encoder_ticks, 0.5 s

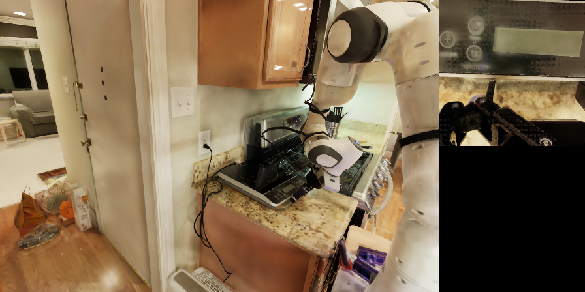R joints -16 22 -27 -142 109 155 44, 342 -339 19, 48 -7 -88, -16 -99 -1, 87. Camera 134 526 533, 56 -76 -33, -80 -60 3
1861,2300,1742,432,3288,3807,2550,87

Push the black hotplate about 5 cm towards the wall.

1859,2319,1745,464,3290,3801,2559,88
